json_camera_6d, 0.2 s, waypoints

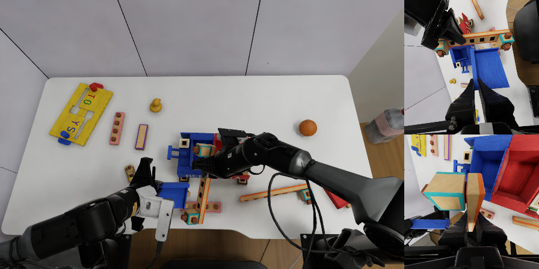R 17 106 718, -48 36 80, 87 10 48, 15. L -110 128 640, 30 -7 95, -15 98 12, 9. Camera 854, -4 -40 -92
{"right": {"position": [0.017, 0.106, 0.718], "rotation": [-0.089, -0.929, 0.359, 0.872, 0.101, 0.479], "gripper": 0.015}, "left": {"position": [-0.110, 0.128, 0.640], "rotation": [0.941, 0.183, -0.286, -0.155, 0.981, 0.117], "gripper": 0.009}}

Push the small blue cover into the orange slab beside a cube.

{"right": {"position": [0.016, 0.106, 0.718], "rotation": [-0.094, -0.929, 0.357, 0.869, 0.098, 0.485], "gripper": 0.000}, "left": {"position": [-0.112, 0.131, 0.645], "rotation": [0.943, 0.189, -0.273, -0.163, 0.980, 0.117], "gripper": 0.000}}
